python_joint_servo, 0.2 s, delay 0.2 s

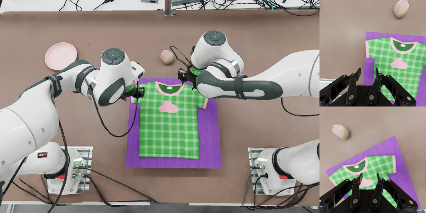R joints 24 4 26 -128 4 137 73, 350 -92 188, 0 12 -99, -46 -88 -11, 51. L joints 6 -21 -56 -142 -23 127 -38, 279 178 204, 2 0 -100, 5 -100 0, 53. Camera -39 31 1042, 32 2 -95, 0 -100 -2
right.servo_j([0.417, 0.076, 0.446, -2.233, 0.062, 2.395, 1.278])
right.gripper.move(0.051)
left.servo_j([0.106, -0.367, -0.975, -2.486, -0.403, 2.224, -0.659])
left.gripper.move(0.053)

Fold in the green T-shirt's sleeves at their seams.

right.servo_j([0.393, -0.128, 0.427, -2.418, 0.122, 2.326, 0.960])
right.gripper.move(0.050)
left.servo_j([0.214, -0.214, -1.033, -2.403, -0.275, 2.253, -0.731])
left.gripper.move(0.054)
